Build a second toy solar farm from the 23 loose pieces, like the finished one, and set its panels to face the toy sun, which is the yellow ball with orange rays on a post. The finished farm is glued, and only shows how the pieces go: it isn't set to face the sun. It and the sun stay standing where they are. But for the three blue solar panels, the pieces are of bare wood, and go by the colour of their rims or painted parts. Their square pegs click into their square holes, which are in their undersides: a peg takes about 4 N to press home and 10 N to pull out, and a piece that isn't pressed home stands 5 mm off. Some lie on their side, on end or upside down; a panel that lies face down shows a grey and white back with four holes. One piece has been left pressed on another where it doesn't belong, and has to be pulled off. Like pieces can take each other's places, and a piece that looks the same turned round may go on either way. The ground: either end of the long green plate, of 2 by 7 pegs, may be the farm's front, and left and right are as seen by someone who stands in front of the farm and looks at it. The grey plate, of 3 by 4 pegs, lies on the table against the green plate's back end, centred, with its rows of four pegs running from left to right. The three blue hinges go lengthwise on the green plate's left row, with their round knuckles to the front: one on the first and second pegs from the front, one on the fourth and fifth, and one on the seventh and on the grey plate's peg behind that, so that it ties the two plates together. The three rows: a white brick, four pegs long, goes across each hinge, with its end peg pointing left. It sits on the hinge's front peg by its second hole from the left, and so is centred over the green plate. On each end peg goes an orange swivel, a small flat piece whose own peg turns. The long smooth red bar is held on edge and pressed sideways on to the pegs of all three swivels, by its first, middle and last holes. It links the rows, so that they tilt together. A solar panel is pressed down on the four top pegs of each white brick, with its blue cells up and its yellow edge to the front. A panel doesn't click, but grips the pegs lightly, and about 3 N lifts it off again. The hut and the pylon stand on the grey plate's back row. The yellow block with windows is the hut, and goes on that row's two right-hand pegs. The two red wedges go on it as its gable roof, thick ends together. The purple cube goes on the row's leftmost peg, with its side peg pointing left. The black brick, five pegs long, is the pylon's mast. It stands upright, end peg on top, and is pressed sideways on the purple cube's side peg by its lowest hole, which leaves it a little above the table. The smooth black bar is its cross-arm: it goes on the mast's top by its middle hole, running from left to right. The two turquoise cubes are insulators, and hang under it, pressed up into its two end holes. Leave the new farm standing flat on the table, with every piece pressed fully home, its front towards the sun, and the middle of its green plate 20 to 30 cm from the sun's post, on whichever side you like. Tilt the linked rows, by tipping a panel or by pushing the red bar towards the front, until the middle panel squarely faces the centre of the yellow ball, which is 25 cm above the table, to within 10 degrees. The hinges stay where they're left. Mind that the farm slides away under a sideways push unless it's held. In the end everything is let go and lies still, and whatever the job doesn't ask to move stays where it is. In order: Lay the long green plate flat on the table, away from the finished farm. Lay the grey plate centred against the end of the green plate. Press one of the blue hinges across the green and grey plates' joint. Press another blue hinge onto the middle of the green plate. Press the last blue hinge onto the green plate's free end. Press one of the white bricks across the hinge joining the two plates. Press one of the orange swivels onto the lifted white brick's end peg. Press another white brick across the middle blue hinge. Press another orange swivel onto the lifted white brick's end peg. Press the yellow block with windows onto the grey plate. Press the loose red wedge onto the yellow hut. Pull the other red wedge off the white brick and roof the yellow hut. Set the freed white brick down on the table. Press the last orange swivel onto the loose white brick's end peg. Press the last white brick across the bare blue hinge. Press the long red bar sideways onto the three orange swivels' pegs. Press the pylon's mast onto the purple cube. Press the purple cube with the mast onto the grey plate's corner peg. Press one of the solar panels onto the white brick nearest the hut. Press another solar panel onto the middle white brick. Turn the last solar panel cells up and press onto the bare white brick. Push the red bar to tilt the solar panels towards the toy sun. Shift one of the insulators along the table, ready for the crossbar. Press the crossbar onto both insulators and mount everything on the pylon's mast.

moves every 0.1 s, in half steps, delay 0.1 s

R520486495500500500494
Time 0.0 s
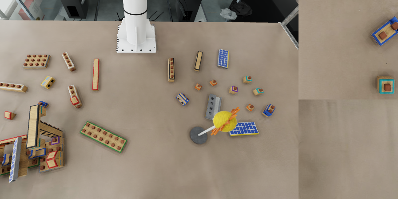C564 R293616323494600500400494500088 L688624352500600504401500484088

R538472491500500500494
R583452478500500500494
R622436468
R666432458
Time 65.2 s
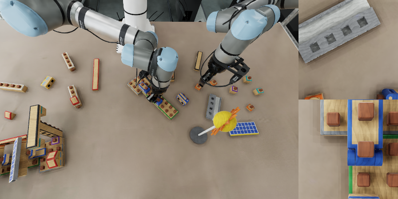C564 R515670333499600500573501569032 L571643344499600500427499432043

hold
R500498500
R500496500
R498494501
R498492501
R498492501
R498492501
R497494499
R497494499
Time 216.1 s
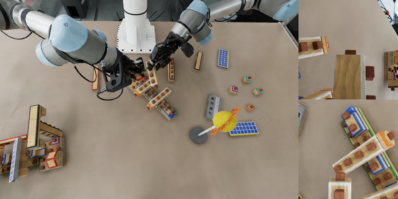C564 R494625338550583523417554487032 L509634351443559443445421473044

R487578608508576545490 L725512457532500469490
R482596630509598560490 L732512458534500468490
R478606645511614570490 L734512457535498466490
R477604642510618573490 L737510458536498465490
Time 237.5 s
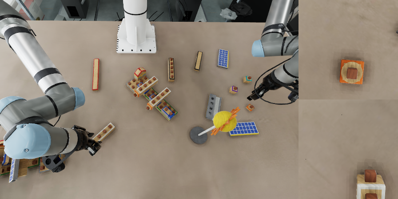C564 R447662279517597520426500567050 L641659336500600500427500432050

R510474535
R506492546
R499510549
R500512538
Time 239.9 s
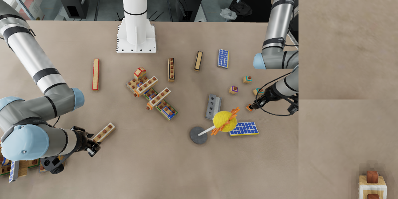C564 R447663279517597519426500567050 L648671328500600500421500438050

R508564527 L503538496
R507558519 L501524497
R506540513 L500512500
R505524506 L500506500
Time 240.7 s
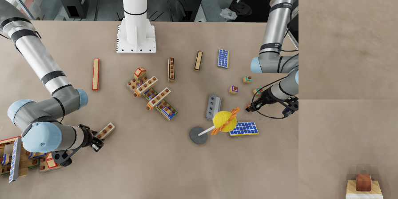C564 R447674283517597519426500567050 L649677327500600500421500438050

R504500500 L500498500500500500460
L500498500500502500460
R502500499500502500460 L500498500500502500460
R500498500500502500460
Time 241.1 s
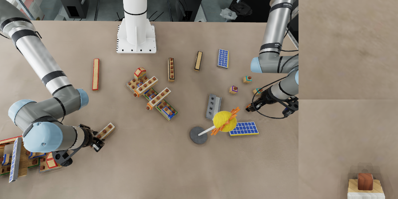C564 R448674283517597519426500567050 L649677327500600500421500438043

R500498500500502500460 L500498500500500500464
L502498499500500500469
R500498500500500500460 L502498499500500500469
R498500501500500500468 L502500499500500500470
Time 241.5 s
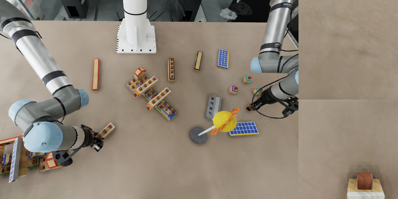C564 R448673283517597519427500568032 L649677327500600500421500439031

R497500499500500500469
R496502500500500500469
hold
hold
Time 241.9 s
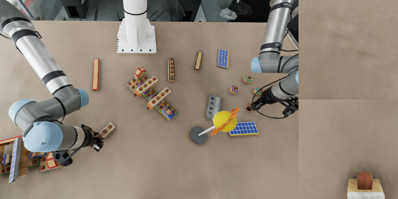C564 R448673283517597519427500568032 L649677327500600500421500439031

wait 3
R500476500 L498476501
R500454500 L498454501
R506422495494488496490 L487406502
R513398490488476493490 L479368503
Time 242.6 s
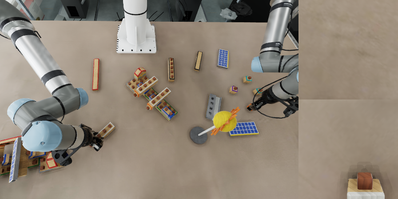C564 R448672284517597519426500568032 L649675327500600500421500439031

R542380504472446482490 L446338508502506504490
R570370522458422473490 L417318511505512506490
R605372552444400462490 L382316518510524511490
R630378578435386456490 L359318521513534514490
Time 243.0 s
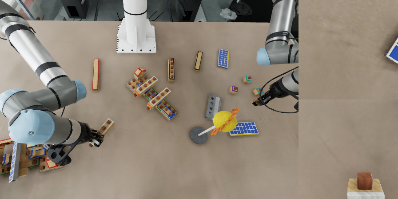C564 R452658284521597513416511553032 L643657327499600501420500441031

R654394608428382452490 L337328525515542517490
R665406627423384450490 L322334527517548521490
R671418645422392448490 L312346530519554522490
R672428655421398447490 L304354531520556524490
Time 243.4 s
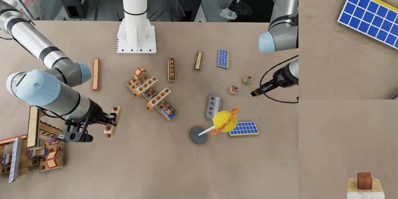C564 R469646295536593499407536502032 L625637330493599508411497454031

R671436664423408446490 L299364534521560525490
R669442670426416447490 L293370535522560527490
R664450672430428447490 L285382538524562526490
R659456675433436448490 L282388540525564528490
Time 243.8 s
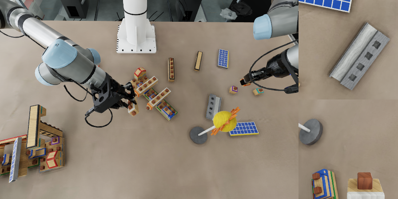C564 R489638313558581490426548453032 L602620333486597519403491476031

R645464666442448452490 L277400544525564528490
R632470656449456458490 L274410546525566528490
R611476635459466464490 L274428550524564526490
R594482617468474471490 L273446553524564526490
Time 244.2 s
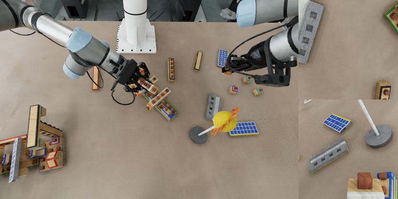C564 R507634333575565488449545426032 L575608337482593533402481501031

R573486592476482478490 L291478555519554522490
R556490571483488484490 L307508556518544518490
R538494546489492490490 L352538553512530512490
R523496529493496494490 L390562548508518507490
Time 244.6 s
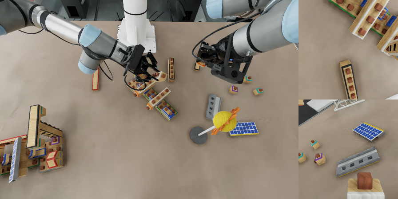C564 R516632345582555488461540417032 L550604343483588544407471521031

R515498517 L429564541504510505490
R509498509 L456560532
R507498506 L476544525
R506496504 L488530517
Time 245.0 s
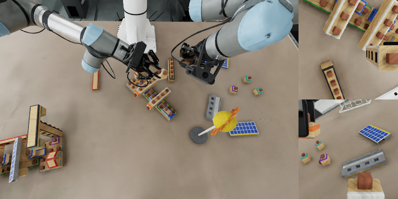C564 R518632347583554488462539416032 L540611348483586547409468526031

R505496502 L494518512
R504496503 L496510506
L498506505
L499504503
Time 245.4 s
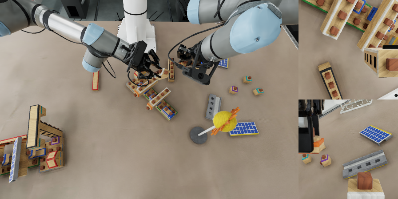C564 R519632348584553488463539416032 L538613349483586548409468526031

hold
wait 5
L484498485
L466498470
L437496448
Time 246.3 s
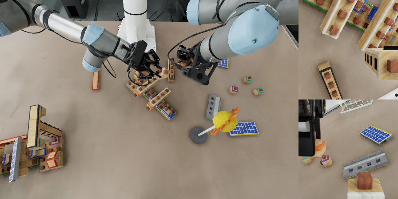C564 R519632348584553488463539416032 L538614349483586548409468526031

L415494430
L410500432
L411508443498500501490
L431518466
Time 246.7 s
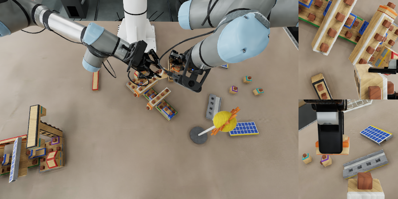C564 R519632348584554488463539416032 L530614342483586548409468526031

L449526487
L468522498
L481516502
L490508502
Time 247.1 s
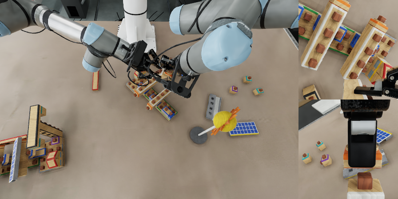C564 R519632348584554488463539416032 L523616339483586547409468526031

L494504501
hold
hold
hold
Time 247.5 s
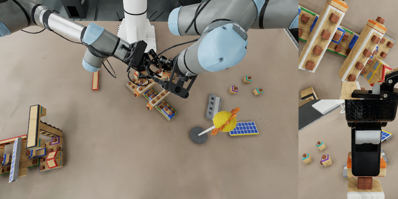C564 R519632348584553488463539416032 L522617339483586547409468526031

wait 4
L500500500
L500502500
L498504501
L498504501
L499506503
L499508503
L498510505
L498510505
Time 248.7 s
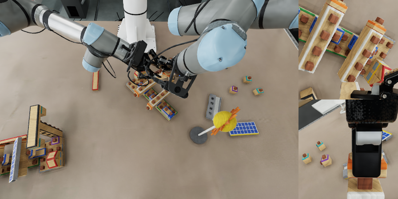C564 R519632348584554488463539416032 L522617339483586547409468526031

L499510507
L501510506
L501510506
L500508504
